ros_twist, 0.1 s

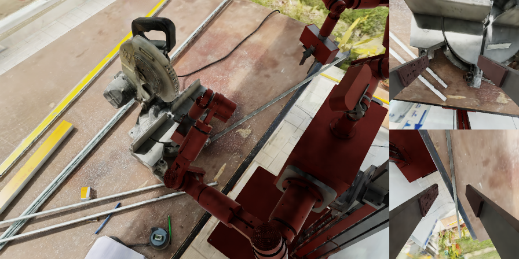R 232 -439 156, 7 3 -100, 89 -45 5, 48. L 457 175 168, 33 4 -94, 12 -99 0, 88. Camera 58 627 1139, 32 -43 -84, -80 -59 0

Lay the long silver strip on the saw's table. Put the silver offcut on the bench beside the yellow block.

right_twist: {linear: {x: 0.026, y: 0.030, z: -0.173}, angular: {x: -0.05, y: 0.17, z: 0.32}}
right_gripper: {position: 0.047}
left_twist: {linear: {x: 0.071, y: -0.235, z: -0.010}, angular: {x: -0.02, y: -0.35, z: 0.08}}
left_gripper: {position: 0.086}
